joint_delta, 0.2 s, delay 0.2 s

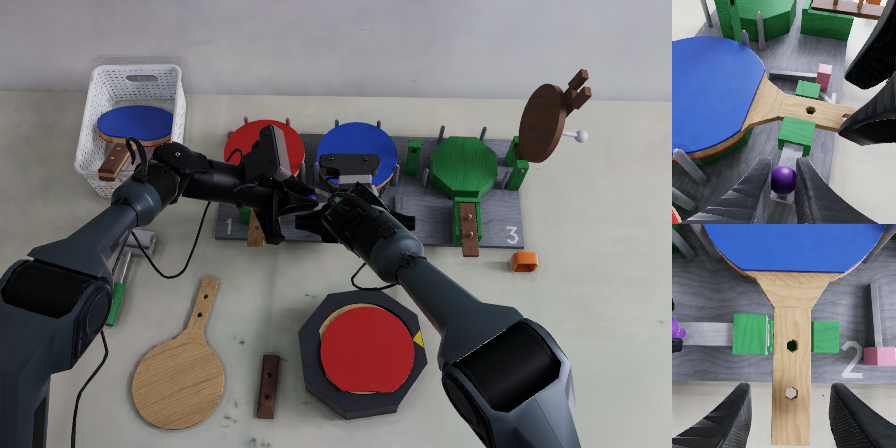R joints 35 126 -95 -19 46 45, 449 -58 82, 43 0 -90, 2 -100 1, 42. L joints -14 139 -101 -67 52 104, 487 16 86, 19 -79 -58, -97 -23 -1, 16. Camera -2 -50 946, 46 2 -89, 4 -100 0

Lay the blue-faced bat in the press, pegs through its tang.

R499505497503507503501 L500500500500500500494
